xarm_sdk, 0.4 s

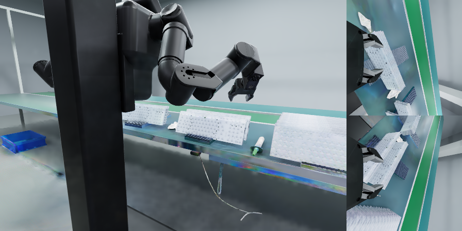R 270 -414 213, 67 36 -64, 48 -88 1, 68. L 265 324 202, 71 -27 -65, -36 -93 -1, 66. Camera -649 -621 321, 83 52 -21, 54 -84 0
right.set_servo_cartesian([269.6, -414.3, 212.7, 179.0, -49.9, 29.5])
right.set_gripper_position(540)
left.set_servo_cartesian([264.6, 324.3, 201.6, -179.6, -49.4, -21.1])
left.set_gripper_position(525)

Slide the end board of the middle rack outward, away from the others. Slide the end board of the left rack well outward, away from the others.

right.set_servo_cartesian([285.1, -396.7, 205.5, 180.6, -42.4, 36.7])
right.set_gripper_position(81)
left.set_servo_cartesian([281.9, 316.6, 198.1, -180.0, -42.3, -29.8])
left.set_gripper_position(81)
